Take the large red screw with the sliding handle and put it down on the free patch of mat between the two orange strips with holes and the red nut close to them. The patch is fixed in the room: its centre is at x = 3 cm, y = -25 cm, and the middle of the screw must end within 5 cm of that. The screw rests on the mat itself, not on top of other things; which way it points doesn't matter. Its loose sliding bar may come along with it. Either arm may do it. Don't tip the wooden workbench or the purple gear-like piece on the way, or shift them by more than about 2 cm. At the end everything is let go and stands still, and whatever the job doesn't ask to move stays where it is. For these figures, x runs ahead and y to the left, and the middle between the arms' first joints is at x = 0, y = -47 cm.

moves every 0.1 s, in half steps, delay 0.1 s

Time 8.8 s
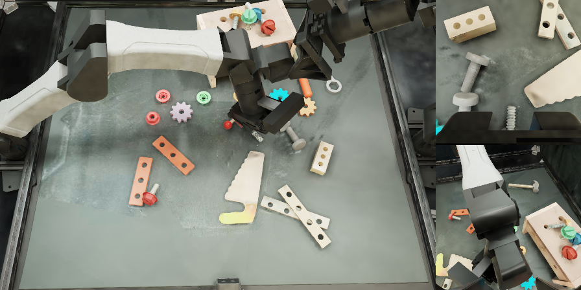C566 R535631351426566515521501598074 L522687341532589467430500429010

L500498500500500500491
L500498500500500500491
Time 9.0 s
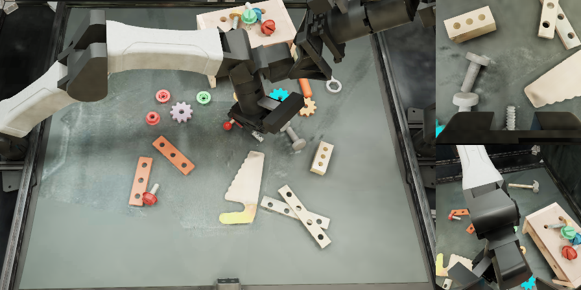C566 R535631351426566515521501598074 L522687341532589467430500429010

L500498500500500500491
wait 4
L500480500499500497491
L500462500500500493491
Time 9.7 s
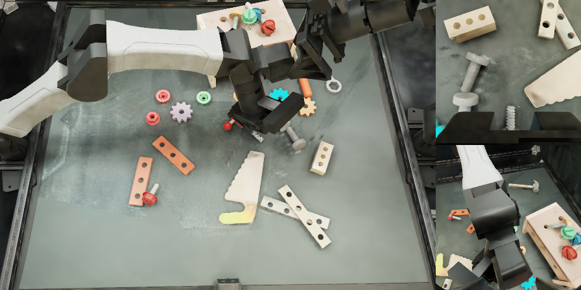C566 R535631351426566515521501598074 L522687341532589467430499429010

L494426498501500488491
L485394497501500484491
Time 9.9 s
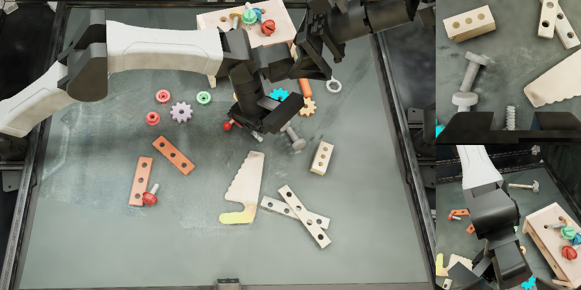C566 R535631351426566515521501598074 L522687341532589467430500429010

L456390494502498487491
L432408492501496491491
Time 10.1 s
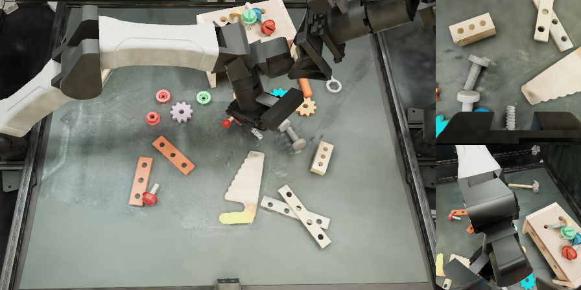C566 R535631351426566515521501598074 L520678340535588468430502429010

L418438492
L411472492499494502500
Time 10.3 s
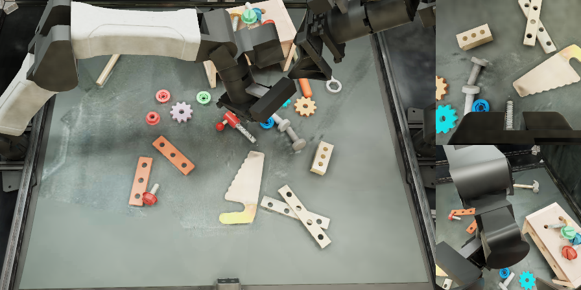C566 R535631351426566515521501598074 L514672339538587468430504429000

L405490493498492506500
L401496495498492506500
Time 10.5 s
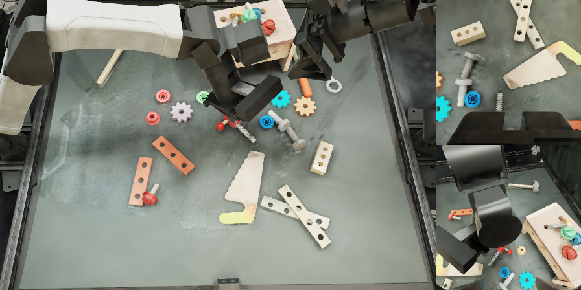C566 R535631351426566515521501598074 L507672338536588468431502428000

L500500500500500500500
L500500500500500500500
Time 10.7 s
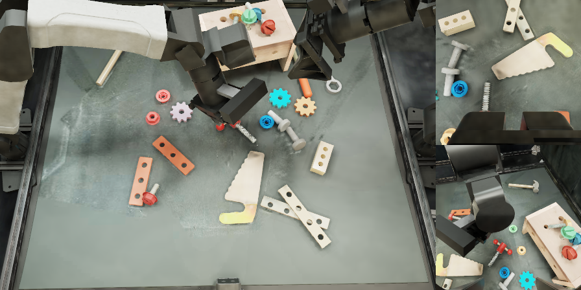C566 R535631351426566515521501598074 L502671338535588468431501427000

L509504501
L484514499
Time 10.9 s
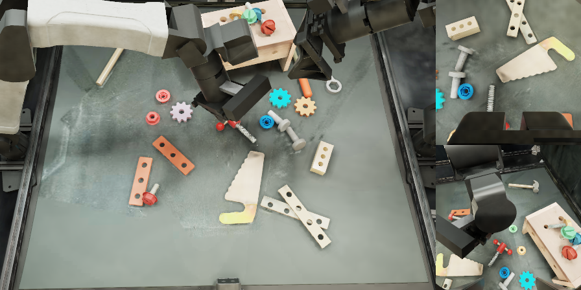C566 R535631351426566515521501598074 L505671338537587468431503427000

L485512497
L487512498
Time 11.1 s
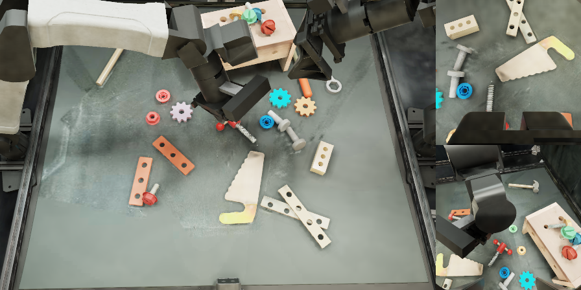C566 R535631351426566515521501598074 L504671338537587468431502427000

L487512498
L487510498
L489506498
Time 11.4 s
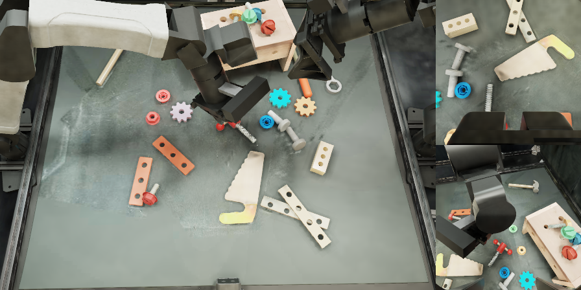C566 R535631351426566515521501598074 L503672338535588468431501427000

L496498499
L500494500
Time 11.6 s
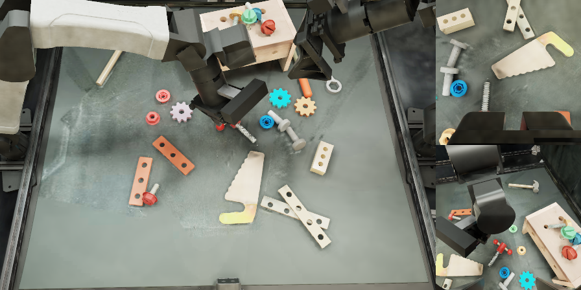C566 R535631351426566515521501598074 L503673338534588468431500427000

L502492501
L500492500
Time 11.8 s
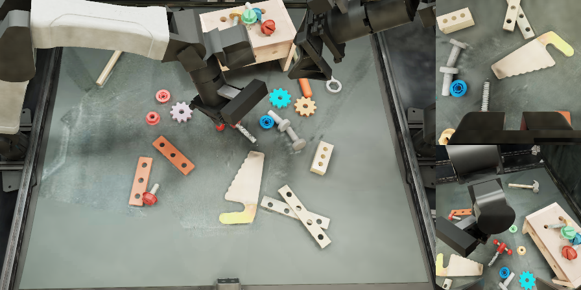C566 R535631351426566515521501598074 L503673338535588468431500427000

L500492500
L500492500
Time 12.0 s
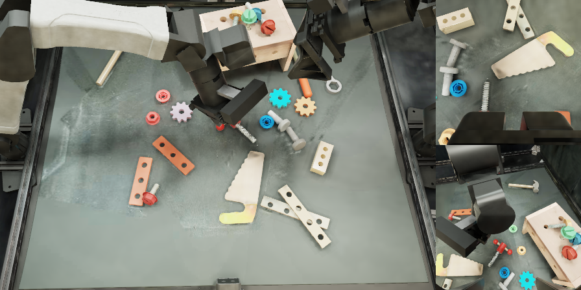C566 R535631352426566515521501598074 L503673338535588468431501427000

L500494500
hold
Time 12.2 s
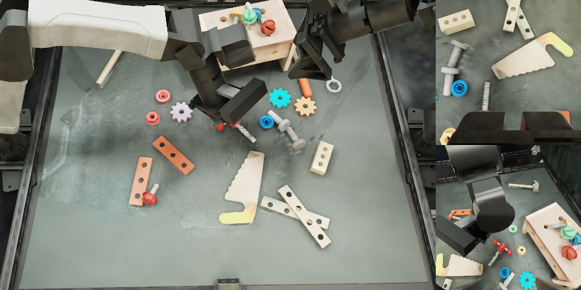C566 R535631352426566515521501598074 L503672338535588468431501427000

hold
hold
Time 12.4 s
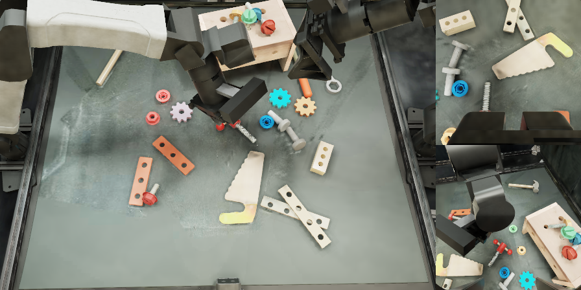C566 R535631352426566515521501598074 L503672338535588468431501427000

hold
L511496520501504506523
L519494535503506509523
L534494543505506506518
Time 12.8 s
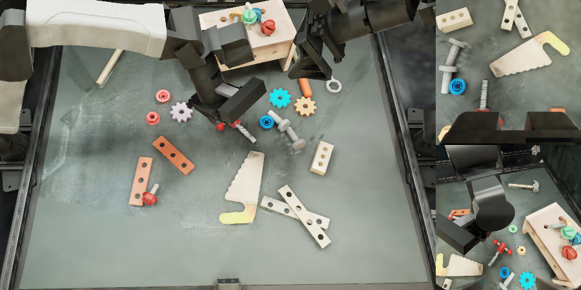C566 R535631351426566515521501598074 L502669339532589468431499428025

L537510545505506503511
L524522539504508508512
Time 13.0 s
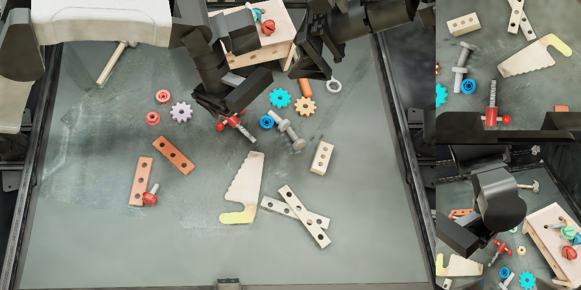C566 R535631351426566515521501598074 L505667342532589468430500428030

L522524535505508506507
L524522531505506503500
